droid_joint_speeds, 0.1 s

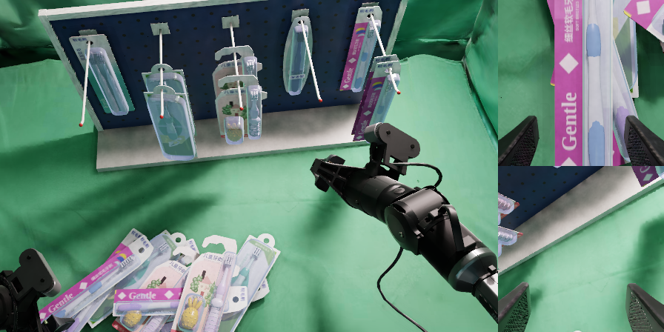R joints 25 86 -60 0 22 45, 373 -122 192, 63 31 -71, -18 -83 -53, 68. L joints 35 79 -33 -31 50 110, 201 351 57, 25 -35 -90, -78 -62 2, 65. Camera -8 4 908, 49 2 -87, 0 -100 -2

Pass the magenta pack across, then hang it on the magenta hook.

[0.00, 0.00, 0.00, 0.00, 0.00, 0.00, 0.31, 0.00, 0.00, 0.00, 0.00, 0.00, 0.00, 0.72]
